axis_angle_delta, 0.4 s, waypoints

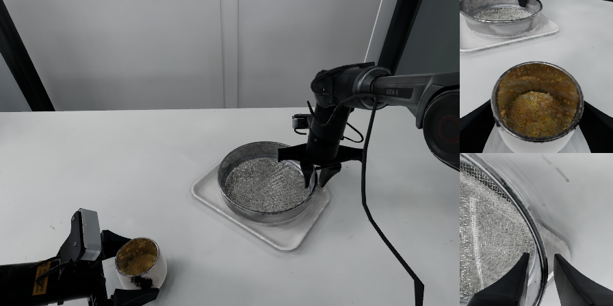R 435 -195 42, 1 -2 -100, -5 -100 2, 24. L 239 123 37, 38 -80 -47, -90 -44 3, 86. Camera -1 -31 488, 76 2 -65, 1 -100 -2

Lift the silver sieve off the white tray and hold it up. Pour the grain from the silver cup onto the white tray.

right position: -0.1 -0.1 -0.4; rotation: 0.04 -0.01 -1.00 0.6; gripper: 0.0
left position: 0.2 -0.1 -0.1; rotation: 0.60 -0.66 -0.45 0.8; gripper: 5.5
